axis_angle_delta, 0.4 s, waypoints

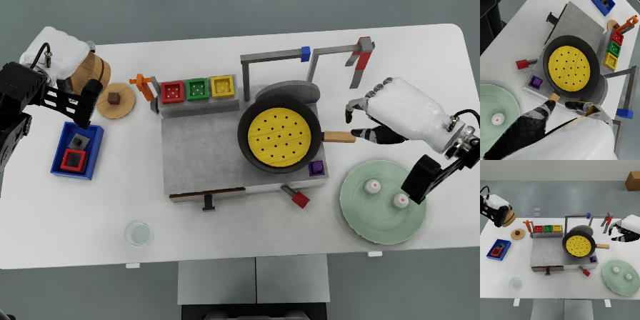R 397 -184 220, 9 57 -82, 82 42 39, 12, tips -1 130 191, -1 165 211, -15 120 160, -37 126 155, -58 132 150. L 553 305 186, 18 6 -98, 92 -36 15, 91, tips 3 78 195, 3 196 205, 18 115 159, 40 119 155, 62 123 151. Camera 146 -8 861, 30 2 -95, -5 -100 -4

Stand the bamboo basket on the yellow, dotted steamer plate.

right position: 2.7 10.3 -0.6; rotation: 0.88 -0.21 0.42 17.7; gripper: 3.1; thumb: 0.0 -0.4 0.2; index: 0.1 0.5 0.0; middle: 0.0 0.0 0.0; little: 0.0 0.0 0.0
left position: -2.4 -8.5 5.4; rotation: -0.98 0.16 0.05 29.2; gripper: 7.6; thumb: 0.0 0.0 0.0; index: 0.0 0.0 0.0
